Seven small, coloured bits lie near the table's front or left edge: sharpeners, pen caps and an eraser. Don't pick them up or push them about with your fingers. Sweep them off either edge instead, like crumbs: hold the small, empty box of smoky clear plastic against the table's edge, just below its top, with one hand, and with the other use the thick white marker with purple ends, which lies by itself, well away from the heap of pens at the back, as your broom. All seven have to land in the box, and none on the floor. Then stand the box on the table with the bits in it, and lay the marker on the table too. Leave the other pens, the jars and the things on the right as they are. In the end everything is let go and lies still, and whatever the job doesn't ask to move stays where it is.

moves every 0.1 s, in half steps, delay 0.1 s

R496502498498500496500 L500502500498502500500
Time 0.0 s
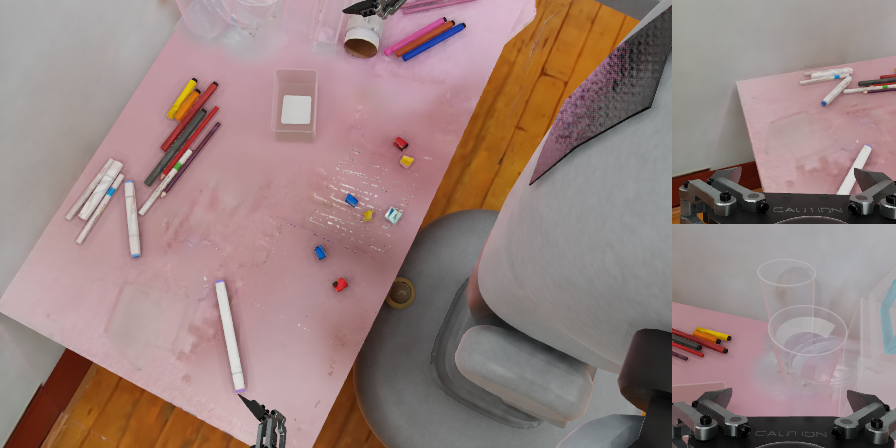C575 R508696398421559516518497598102e640641337 L459698243443558558572500570101e562602152

R495506493499500490500 L502506500498504498500
R483508488498496482491 L504512502496508496500
R478512482495496473491 L504518502495510493500
R472512481495496469487 L506522503491514491492
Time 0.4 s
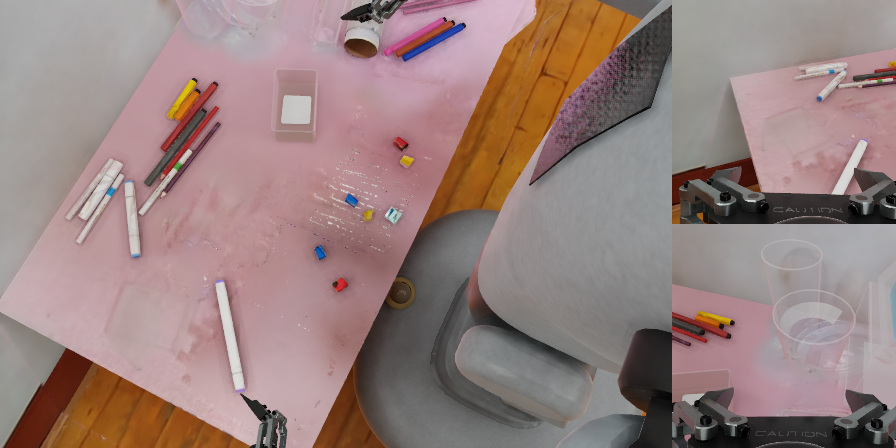C575 R507699395431571513517497599095e638638348 L459700244447560560575500566101e558602152

R468512477495494467491e488352774 L508528503489518491492
R484532474496492455488e434312793 L508528505489520491489
R495544473497492449491e380320749 L508530503489520491493
R505544488499494446488e348338696 L508530503489520491492
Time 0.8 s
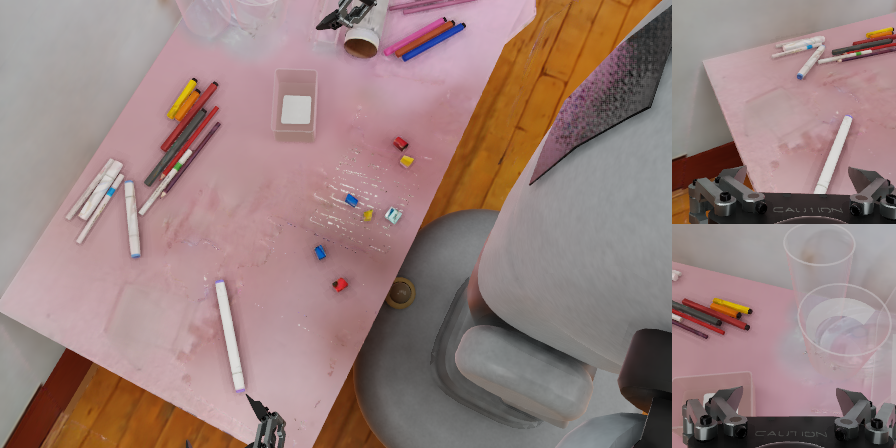C575 R498700387443582506512501599081e628621382 L461706245460568561583499555090e549601150

R506538503501496446492e324350651 L508532501487518491494
R499532512501498446488e305356615 L508530501487518493492
R496530516502498444491e280346592 L510530503487520493494
R494526523504498440488e256334564 L510532501487520493492
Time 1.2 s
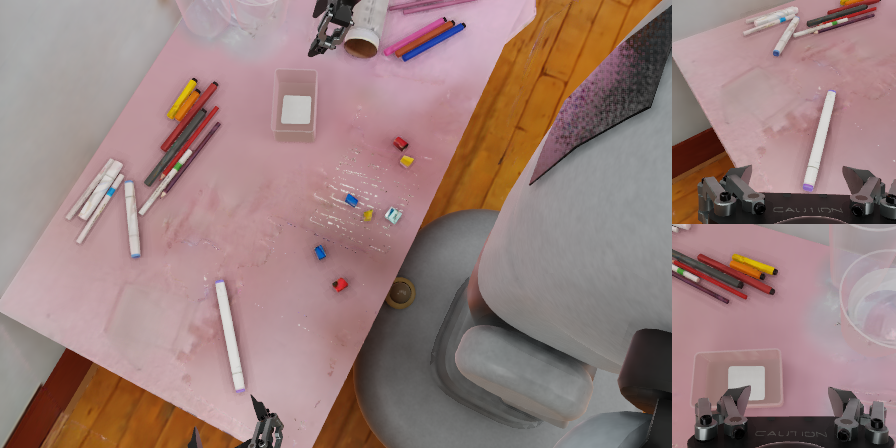C575 R496707379464593499508504600068e601602403 L463712247473576559590498543081e539601150

R487520531508496439492e232324531 L508530501486520495494
R490504555513498455495e290344513 L506520499490512495500
R485496573518498462491e308358487 L504516498492510497494
R480496560515498467492e331386463 L506520499492512497495
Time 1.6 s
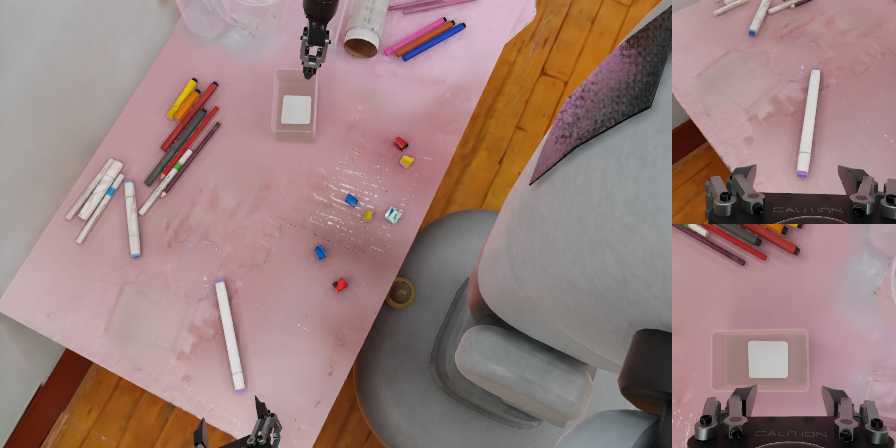C575 R495711377493600497507504600058e569584407 L465717247482581556594498533074e531602151

R473500527508496479495 L504520498492510495500
R493504513503498488500 L504512498494506497500
R493504509503500490492e435466465 L502510498494506499495
R492506499499500488492e418462452 L504512498494506497495
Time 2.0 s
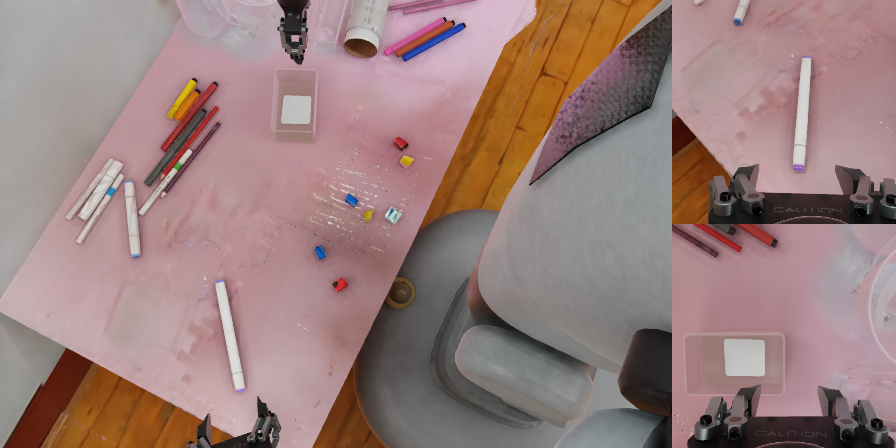C575 R492712379506600499506501600051e546571399 L466720248486583554596498527070e528603152

R484504502501496488495 L502510500494506497500
R489506509503498488500 L504512498494508497500
R490506503501498488500e419474428 L504510498496508498500
R490504503501498490500e427476428 L502510496496506500500
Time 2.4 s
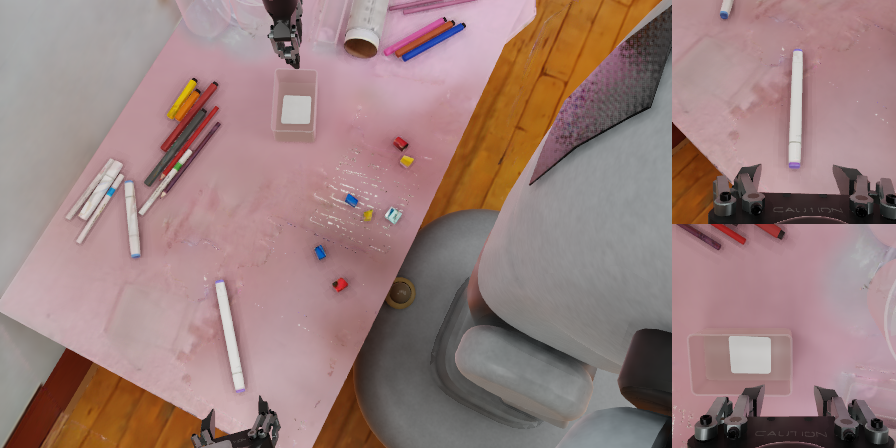C575 R490713377515599497504502600046e532566389 L466721248490585552597497522067e526604153

R490500515504498496500 L500508496
R497498514 L502504498
R498498504
hold
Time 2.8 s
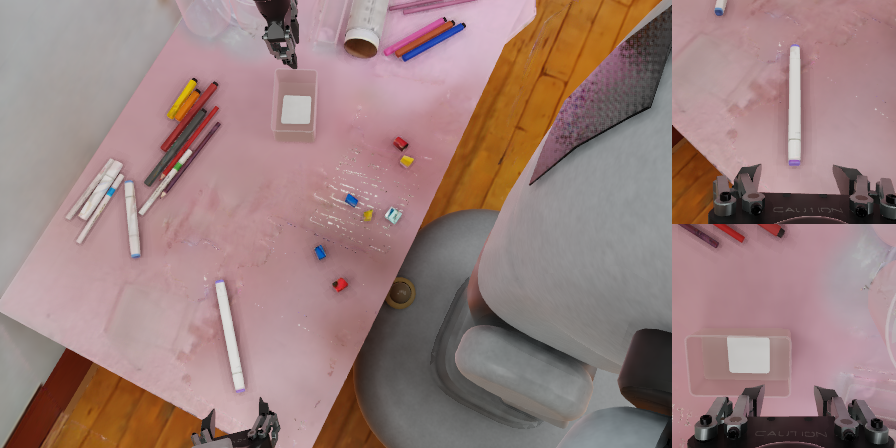C575 R489713378517599499503500600046e525563382 L466722248491586551598498521067e525605153

hold
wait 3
R504516500500500496495 L497514510500500500489
R506532499501500492495 L494528519500500500489
R512544497501500490488 L493538525500500498475
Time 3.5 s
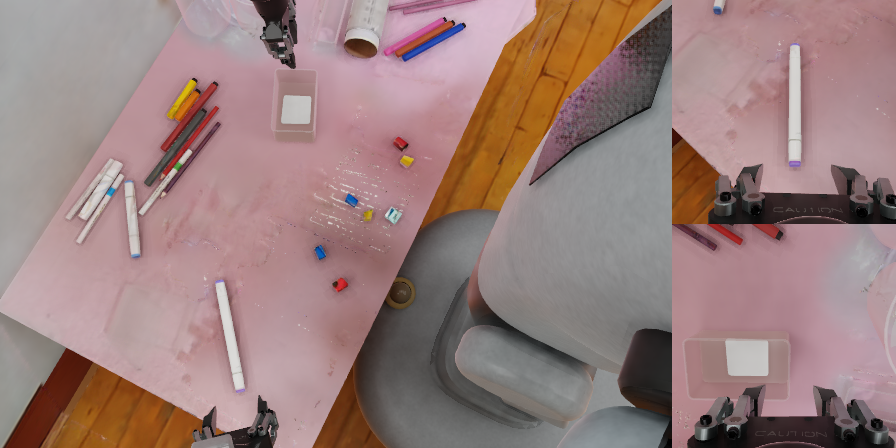C575 R489716378519598499504501600043e523566380 L466725250491586551598498521058e525608155

R512542501501498492491 L494538523498500498481
R512538505501498492494 L494534519500500500488
R510530503501500492500e472528461 L496526516
R506518505 L497518508
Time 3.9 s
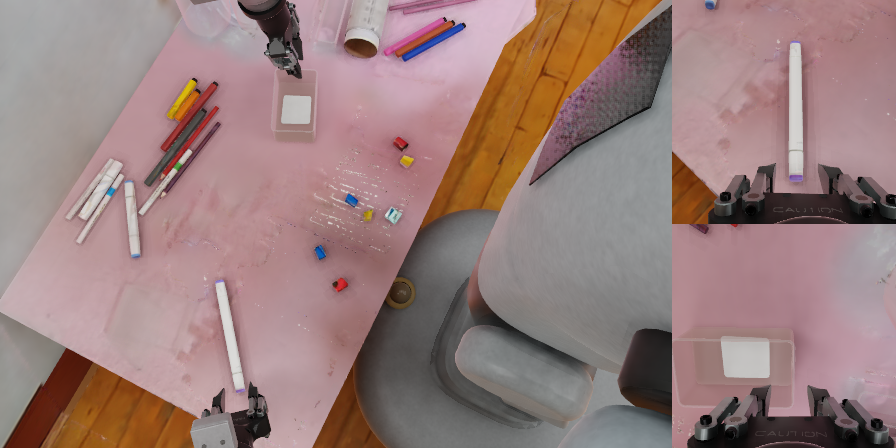C575 R491723377523597498503501600034e517571373 L465731254491586551598498520040e525616158

R507514507 L495512508500500500494
R508516501 L497514508500500500494
R508516499500500496500 L499514508
R506514501e490516481 L499514506
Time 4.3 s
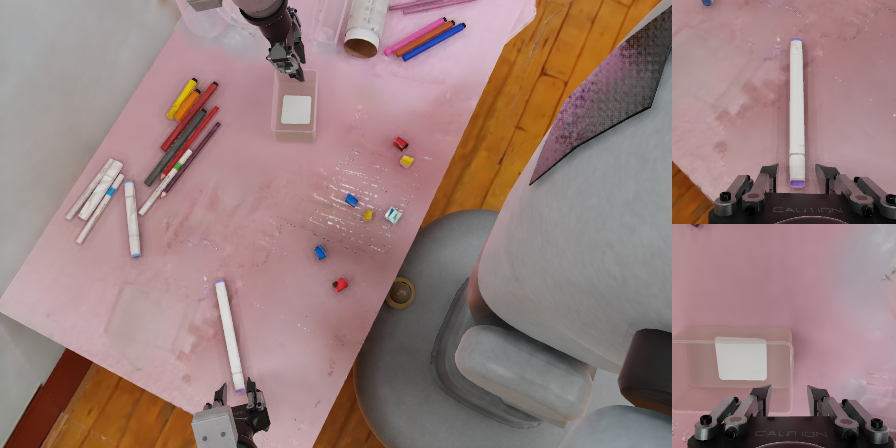C575 R492726378525597499504500600034e515575370 L465734256491586551598498520035e525619161

R504512502 L497512506
R508514501 L497512508
R506512499498500498500 L497510506
R504506500500500498466e493510487 L500504504500500500466
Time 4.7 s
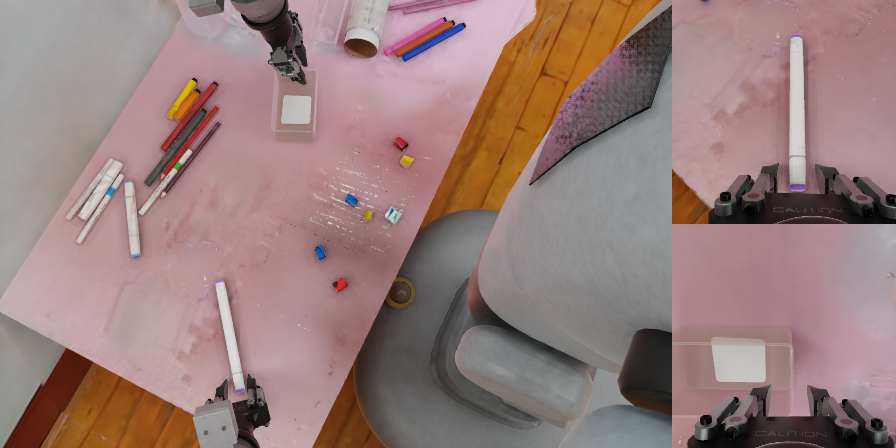C575 R492728378526597499503500600034e514577368 L464736257491586551598498520034e525621162

R502502502502500498466 L500500502500500500466
R502500500500498498477 L500500502500500500477
L498498502500500500486
L500498502500500500486e492494499
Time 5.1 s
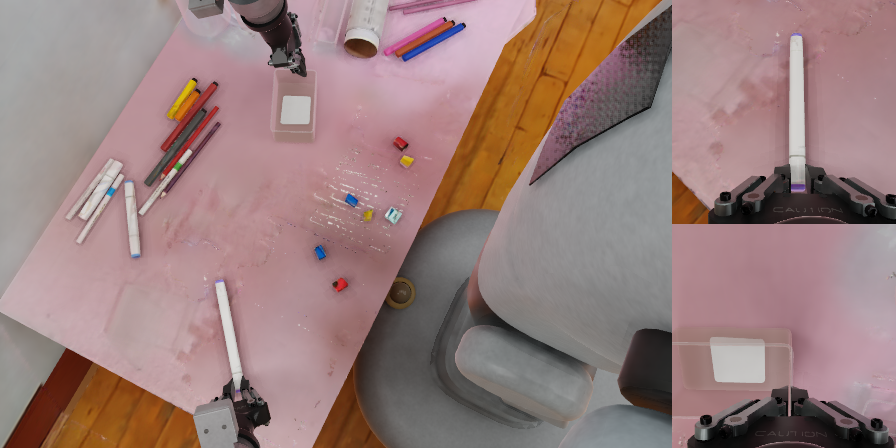C575 R492728378527596499503500600003e513577366 L464737257491586550598498521014e525622162

L500498502500500500486
hold
hold
hold
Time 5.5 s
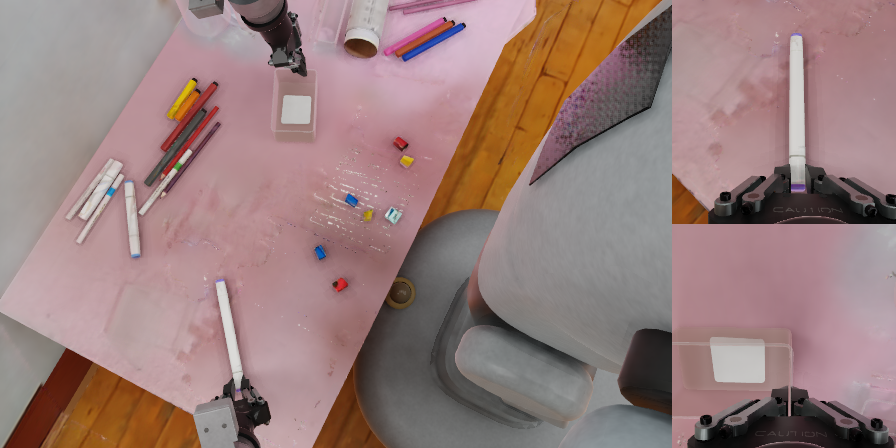C575 R492728378527596499503500600003e513576366 L464737258491586550598498520014e524621162

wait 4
R502490500
R502480498 L500498500
R507460493 L502492502
R512446485500502502497e517440530 L504488504
R526458464500506502497e524446539 L504486504
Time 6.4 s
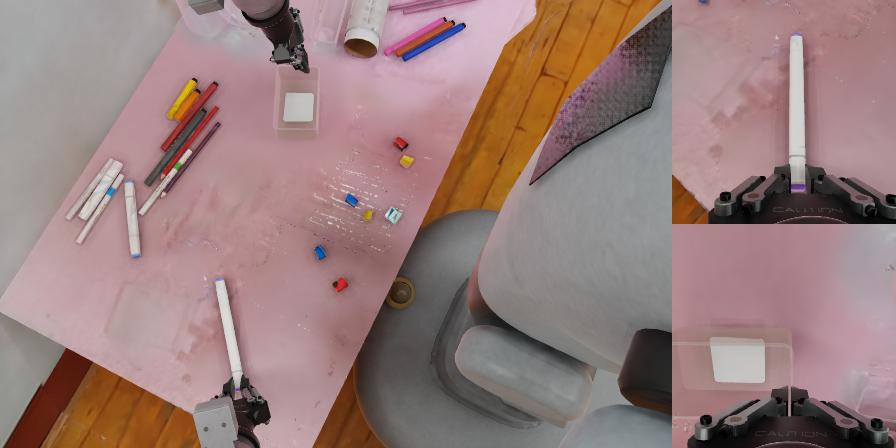C575 R494722377527596500503499600003e513571367 L465736258492586550598498520014e524621162

R538476442498510500497 L504484504
R534488441496506500497 L502488504
R533492449498506500497e521488530 L503488506
R536496443500508500497e530496543 L503488506500502500490
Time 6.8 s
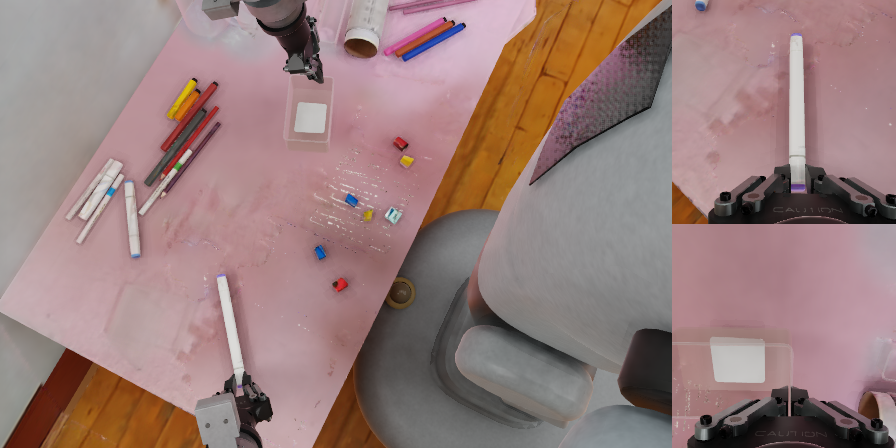C575 R501718368527596499508499600003e516564372 L465733259492586550598498520014e524620161

R541500430496510500497 L505486509
R527500448496506500497 L504490504
R528500457500506500497e525508531 L503492506500504500490e488490497
R529498449500508502497e532516541 L503492506e484490496
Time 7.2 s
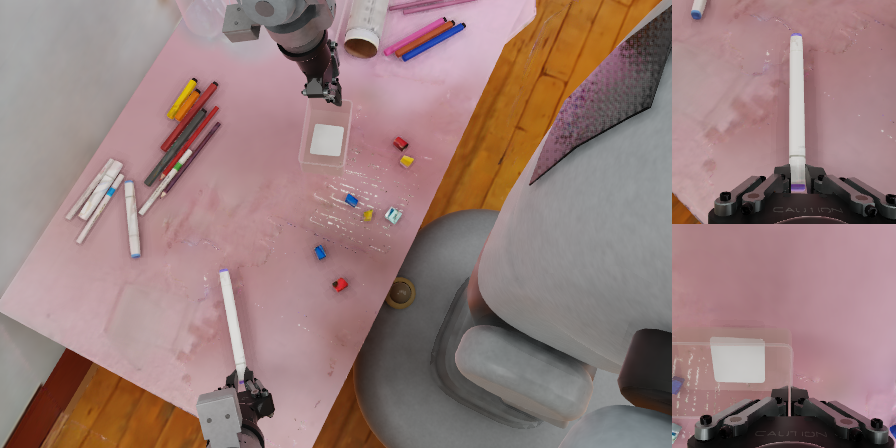C575 R507719359527596498514498599003e520564377 L467731260493586550598497519014e523619161

R544500426496510500497 L507490511500504500490
R527500450 L509494509
R529500455498504500497e527524531 L507496509500506500490
R533500449500508502497e538534542 L507496511500508500490
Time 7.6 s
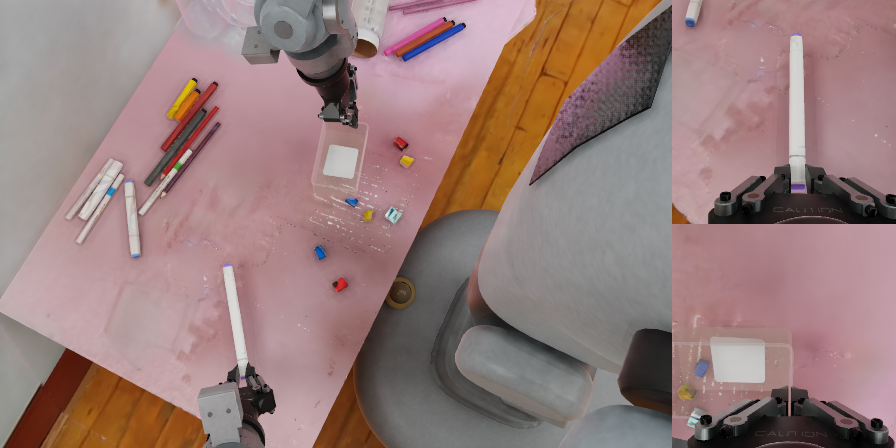C575 R513719348526596496519499598003e524567381 L468730262494586550599498516014e521618160

R545500428496510500497 L509496513500508500490
R527498448496506500497 L507498509
R527498456498504500497e528534525 L509500509500506500490
R533500449500508500497e537546532 L509500513500510500490
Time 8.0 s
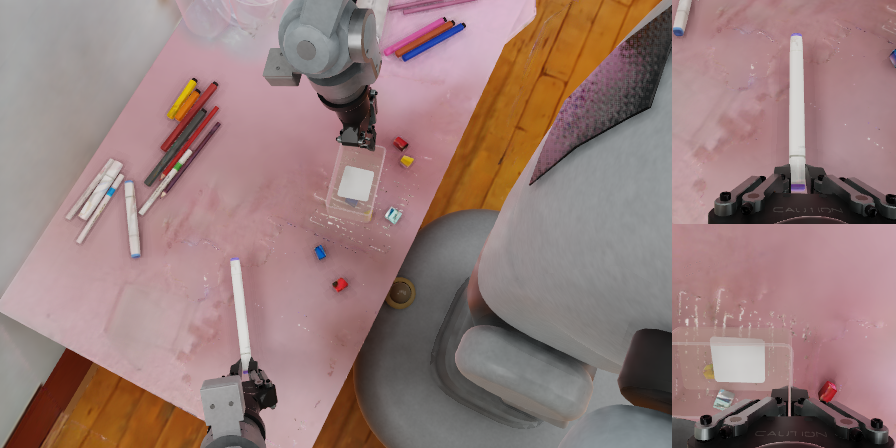C575 R520719339526596495524499597003e528572386 L469729264496586551599498511014e520618161

R543500428498510500497 L510500517502510500490
R527498450498506500497 L507500511500506500490
R529498455498504500497e530542519 L509504509500506498490e485498505
R533500449500508500497e540560524 L509502513500510498490e483500506
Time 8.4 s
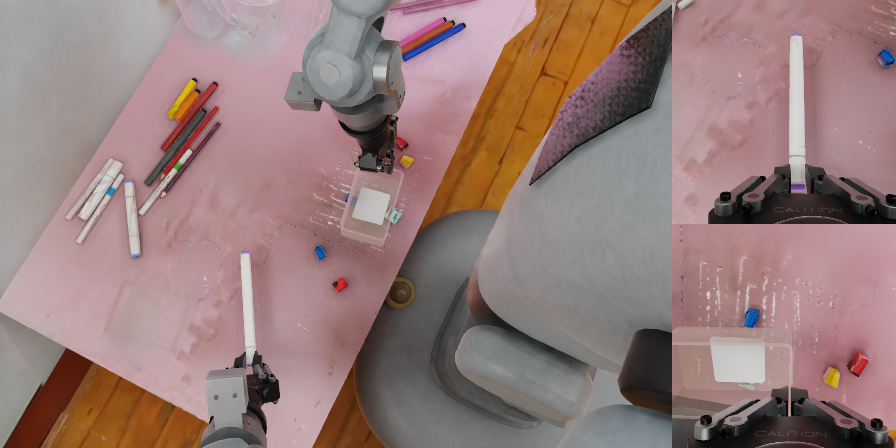C575 R526719329525597494528499596003e532580389 L471729268499586552600498505014e518618162

R545498428496510500497 L509504509498510500490
R527496452498506500497 L505504507
R528498457498506500497e529548509 L511502511500506498490
R531500447500508502497e539566512 L511502513500510498490
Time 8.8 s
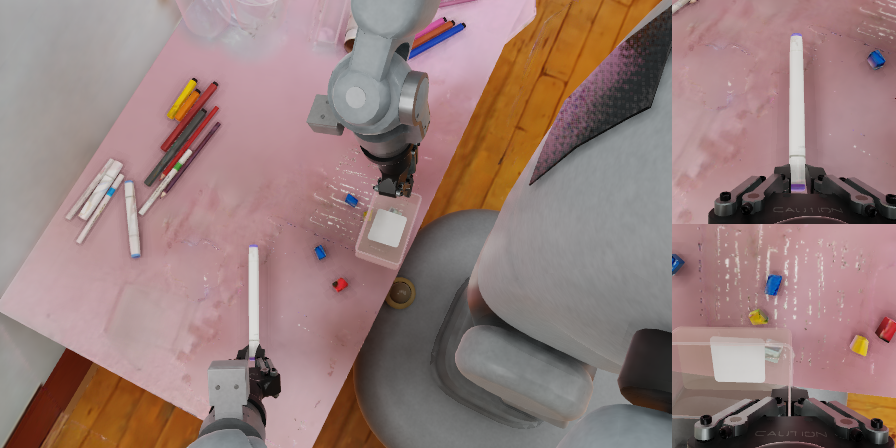C575 R532720319525597492533499594003e537589391 L473729270502586551600498499014e516619163

R547500430498510498497 L509502515500510500490
R529496453498506500497 L507504509500506500490
R527498456498506500497e530550501 L509504511500506500490
R533500449500508500497e538568498 L509502513500510500490
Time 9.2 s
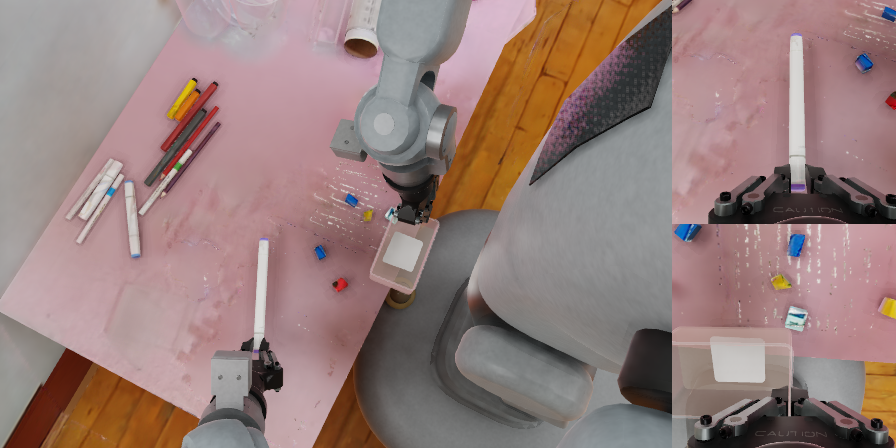C575 R539720309524597491538499592003e541599391 L474729272505586551600498494014e514620165

R547500432496510498497 L513502515500510498490
R529496455496506500497 L507502509
R522512462500504500497e523550486 L509504511500508500490
R525528454500508500497e530568477 L512504517500514500490
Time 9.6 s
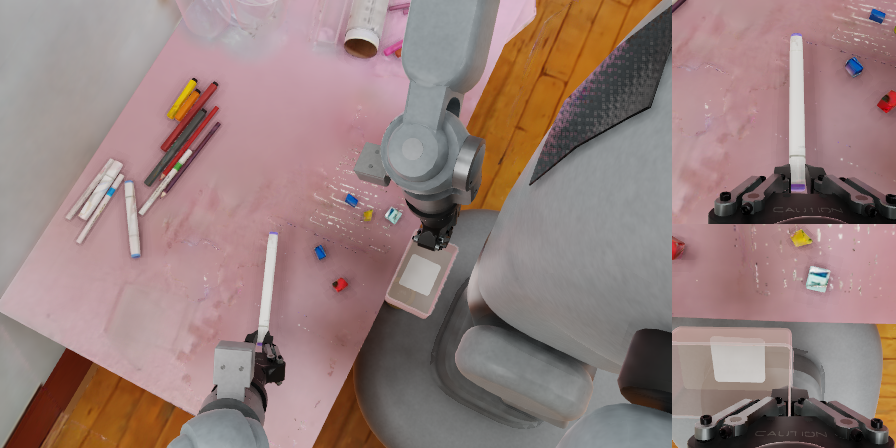C575 R545721299524597489543500590003e545610389 L476729275508586550599498487014e513621166

R526520460498508498497 L511502515500510500490
R505534486 L509504513500508500490
R492552499 L513504513500510498490
R498556504e525538486 L511502515500510498490
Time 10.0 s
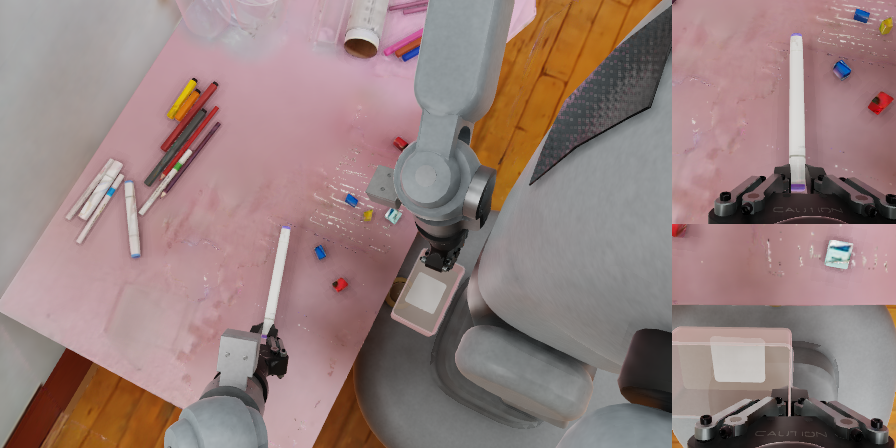C575 R548729294524596487545501589003e549618385 L478729278512586550598498479014e511623168

R498530504e529530495 L505502507
R498524502 L503502506500504500490
R494526503 L505502507
R496528504 L505502509500504500490
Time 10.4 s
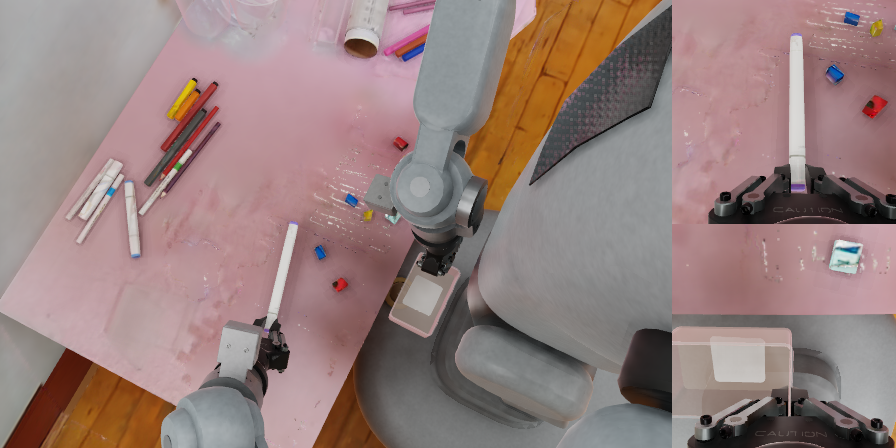C575 R548734294524596487545500589003e552623384 L479729279514586549597498476014e510624169

R496522504 L508502505
R496518504 L506502505500504500490
R496516504e512512497 L504502504
R498514502e514512497 L503502506
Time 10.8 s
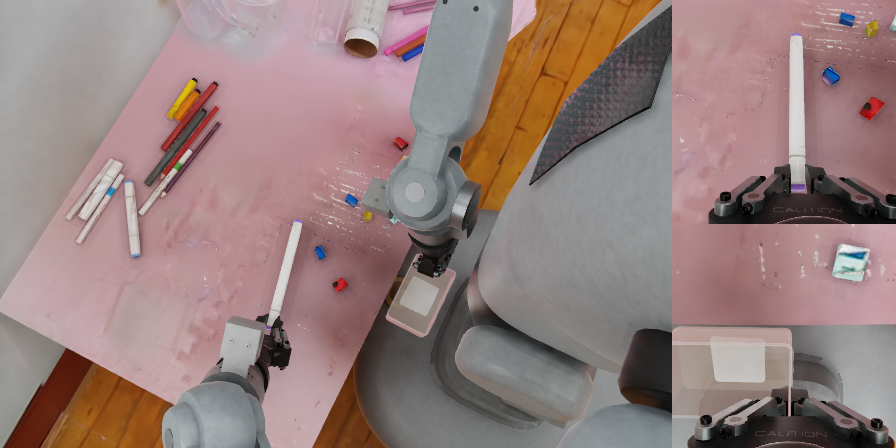C575 R548739294524596488545500589003e552625382 L480729281515586549596498474014e510624170

R498514502 L504502502500502498490
R496514504 L504502502
R496510504 L500502502500502500490
R496504502 L504504502
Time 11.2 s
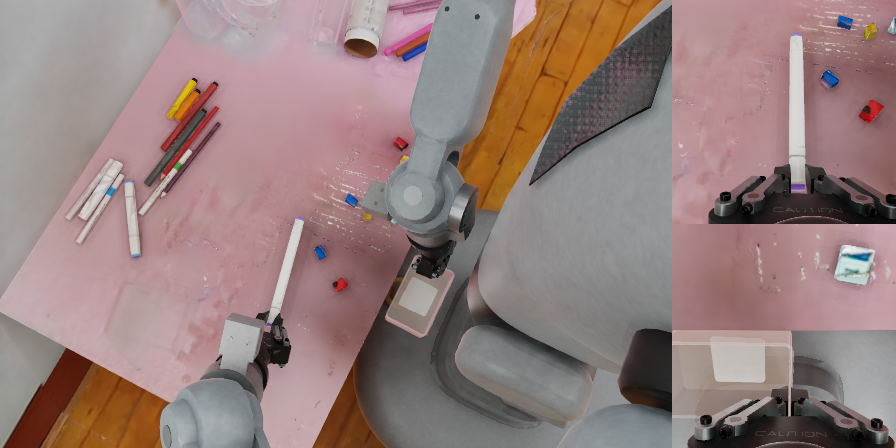C575 R548742295524596488546500589003e553627381 L480729281516586549596498473014e509625171

L502502500
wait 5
R494500499 L502514500
R490500499500496500497 L504528500
R488500501 L513534495
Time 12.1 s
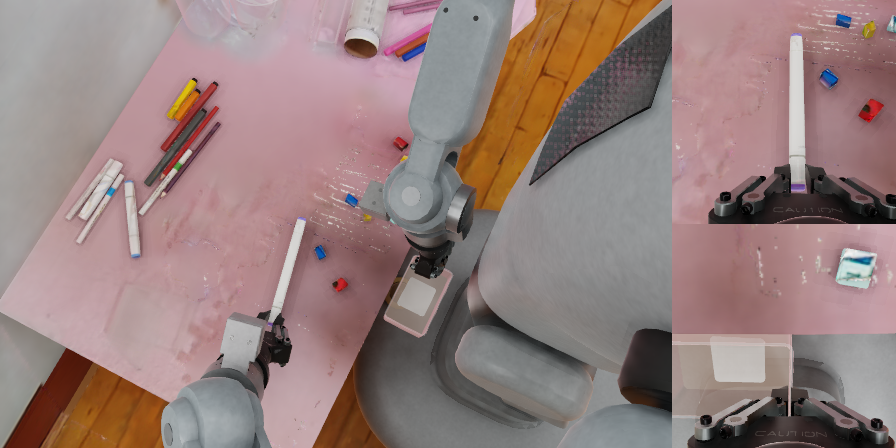C575 R547742294524596488545500589003e553627381 L480731282516586549596498472014e510625171

R488500503 L517534494
R492500503 L540520486
R494500501 L560508482
R496500502 L572500481
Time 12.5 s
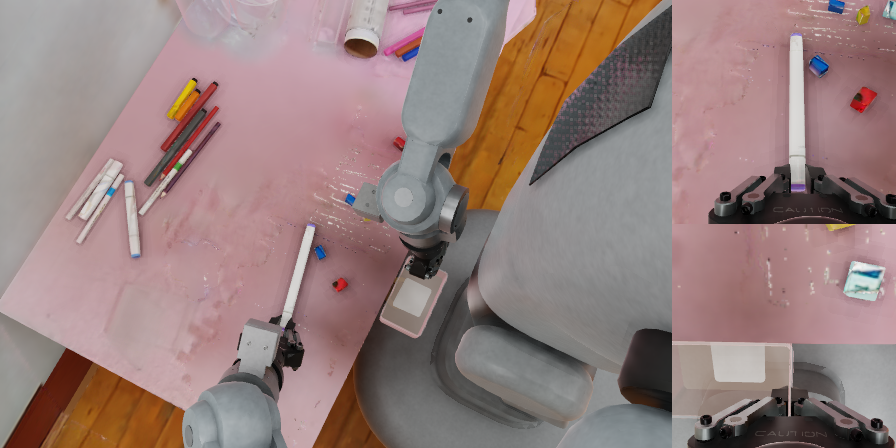C575 R545742294524596488544500590003e552626380 L488737279516586548596498473014e513626170

L572496485
L572496483
L570496483
L570498481
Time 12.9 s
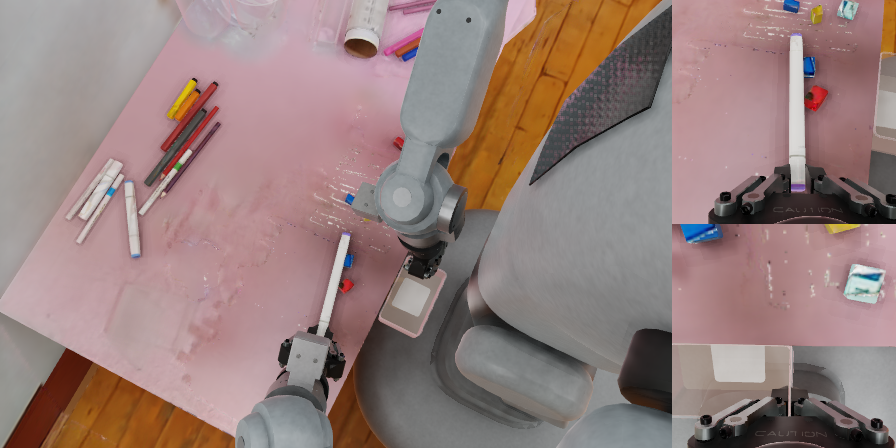C575 R545742295524596488544500590003e552627380 L502736275516586549596498473014e518622165

Re510504501 L570498483
Re510504501 L558498486
L545496488
L535498489
